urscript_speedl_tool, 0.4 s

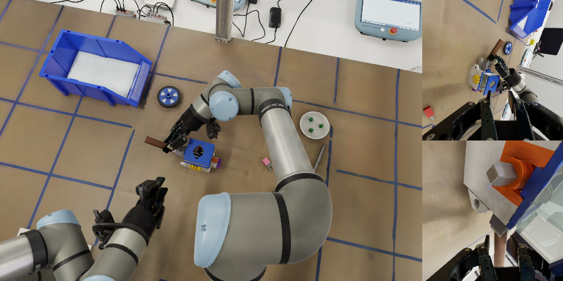R -150 895 269, -68 51 -52, 10 -64 -76, 41. L -130 725 108, 23 62 75, -12 -75 65, 34. Camera 972, 0 95 31, 100 0 0

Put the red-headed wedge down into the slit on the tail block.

speedl(in_tool([0.000, 0.000, -0.040, 0.00, 0.00, 0.00]), a=5) # right
rq_move(132) # right
speedl(in_tool([0.000, 0.000, 0.000, 0.00, 0.00, 0.00]), a=5) # left
rq_move(156) # left
